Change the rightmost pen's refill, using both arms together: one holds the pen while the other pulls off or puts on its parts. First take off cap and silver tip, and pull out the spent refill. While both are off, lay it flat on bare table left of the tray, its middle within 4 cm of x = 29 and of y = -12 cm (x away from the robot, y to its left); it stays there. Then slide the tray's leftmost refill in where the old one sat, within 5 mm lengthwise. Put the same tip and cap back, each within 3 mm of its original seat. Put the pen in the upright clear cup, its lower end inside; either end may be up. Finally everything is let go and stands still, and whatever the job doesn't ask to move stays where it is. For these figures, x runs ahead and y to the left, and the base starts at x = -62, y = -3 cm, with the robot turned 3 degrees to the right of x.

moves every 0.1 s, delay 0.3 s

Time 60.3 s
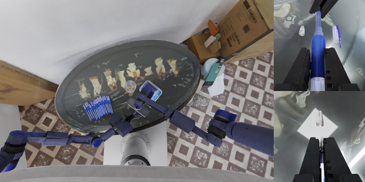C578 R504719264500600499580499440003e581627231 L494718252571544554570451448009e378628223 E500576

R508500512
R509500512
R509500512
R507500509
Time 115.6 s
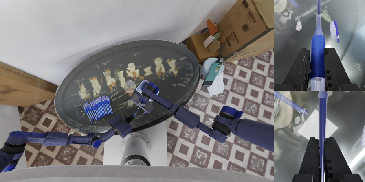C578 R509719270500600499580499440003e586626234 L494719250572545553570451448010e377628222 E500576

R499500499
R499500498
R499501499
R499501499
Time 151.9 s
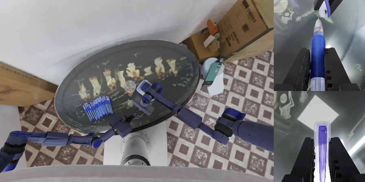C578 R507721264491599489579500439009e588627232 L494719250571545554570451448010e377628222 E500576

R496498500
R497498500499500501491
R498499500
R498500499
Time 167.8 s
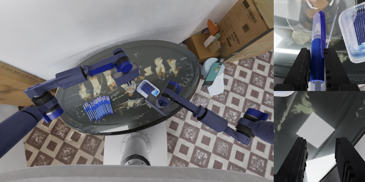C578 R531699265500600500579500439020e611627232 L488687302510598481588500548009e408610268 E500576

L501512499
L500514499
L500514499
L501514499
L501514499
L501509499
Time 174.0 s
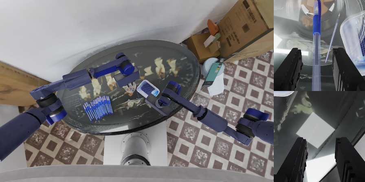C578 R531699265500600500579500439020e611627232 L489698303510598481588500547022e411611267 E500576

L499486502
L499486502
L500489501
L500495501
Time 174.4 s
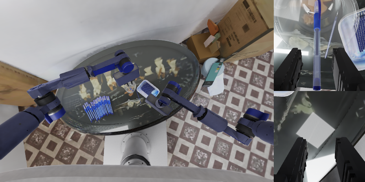C578 R531699265500600500579500439020e611627232 L488692303510598481588500547022e410610268 E500576

hold
hold
hold
hold
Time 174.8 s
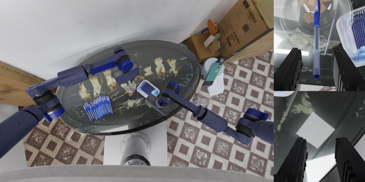C578 R531699265500600500580500439020e611627232 L488689304510598481588500547022e409609269 E500576

hold
hold
hold
hold
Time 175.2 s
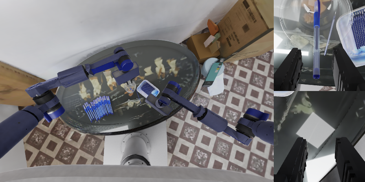C578 R531699265500600500580500439020e611627232 L488689304510598481588500547022e409609269 E500576

hold
hold
hold
hold
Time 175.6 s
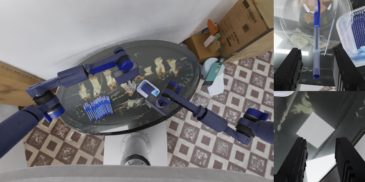C578 R531699265500600500580500439020e611627232 L488689304510598481588500547022e409609269 E500576

hold
hold
hold
hold
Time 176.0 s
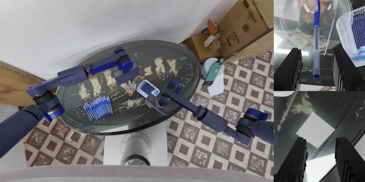C578 R531699265500600500580500439020e611627232 L488689304510598481588500547022e409609269 E500576

done
